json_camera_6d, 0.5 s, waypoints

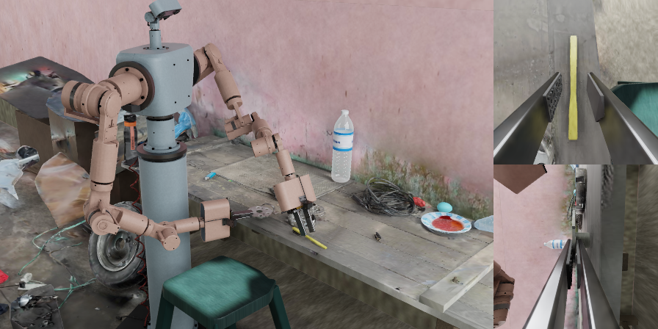R 9 182 1997, 92 -13 38, -1 94 35, 4. L 208 226 1853, 31 95 -6, -78 21 -59, 32. Camera 884, 0 -94 -34
{"right": {"position": [0.009, 0.182, 1.997], "rotation": [0.403, 0.320, -0.857, -0.006, 0.938, 0.348], "gripper": 0.004}, "left": {"position": [0.208, 0.226, 1.853], "rotation": [0.546, -0.232, -0.805, -0.779, 0.213, -0.590], "gripper": 0.032}}

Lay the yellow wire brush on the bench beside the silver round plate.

{"right": {"position": [0.011, 0.155, 1.983], "rotation": [0.387, -0.168, -0.907, 0.233, 0.969, -0.080], "gripper": 0.000}, "left": {"position": [0.248, 0.146, 1.867], "rotation": [0.543, -0.234, -0.806, -0.778, 0.221, -0.588], "gripper": 0.032}}
